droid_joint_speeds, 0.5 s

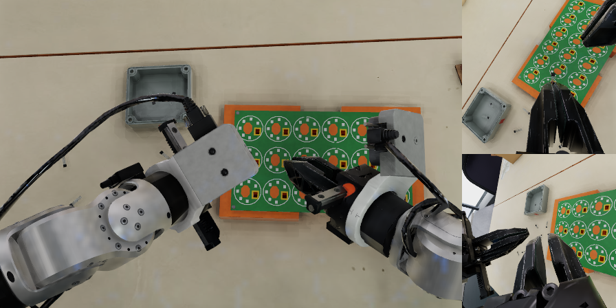R joints -30 -28 3 -19 96 62 -32, 304 -27 118, 57 67 -47, 38 -73 -57, 8. L joints -74 64 -66 -23 -77 44 8, 312 34 108, 49 -53 -69, -84 -51 -20, 2. Camera 163 -12 690, 26 9 -96, 1 -100 -8

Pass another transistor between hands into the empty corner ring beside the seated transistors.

[0.00, 0.08, 0.02, 0.12, -0.26, -0.03, 0.43, 0.88, 0.00, 0.00, 0.00, 0.00, 0.00, 0.00, 0.01, 1.00]
